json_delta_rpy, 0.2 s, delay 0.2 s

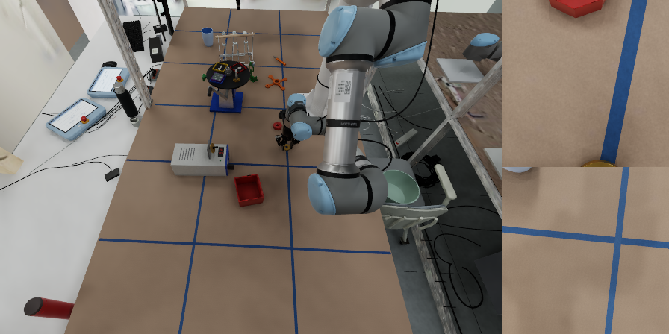R 506 -773 196, -4 2 -100, 10 -100 -3, 87. L 202 291 14, 0 0 -100, -98 -18 0, 40. Camera 377 1107 1048, 1 -55 -83, -100 -3 1

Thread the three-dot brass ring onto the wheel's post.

{"left": {"position": {"x": 0.1, "y": -0.3, "z": 11.4}, "grip": 0.00}}
